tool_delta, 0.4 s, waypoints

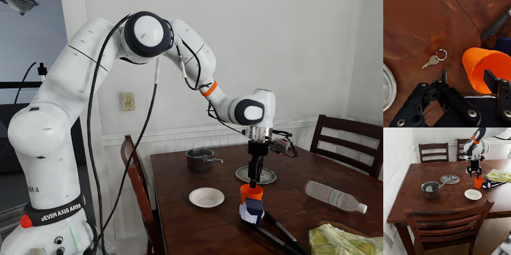R 229 405 744, -7 99 -11, -49 -13 -86, 66. Camera 494, -1 23 97, 100 3 0

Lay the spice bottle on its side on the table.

R398449427514504475501
